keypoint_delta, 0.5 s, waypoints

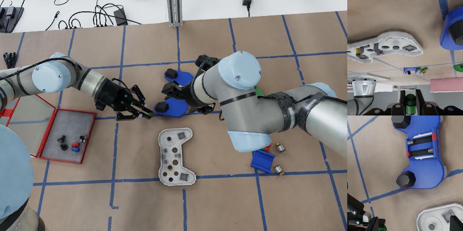R -22 659 341, -43 87 23, 83 48 -28, 87. L -123 698 326, 83 44 -35, 39 0 92, 16. Camera 823, -5 91 42, 100 6 0

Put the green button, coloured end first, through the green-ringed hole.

R446506477486481500472498491 L500501500494500484507500514
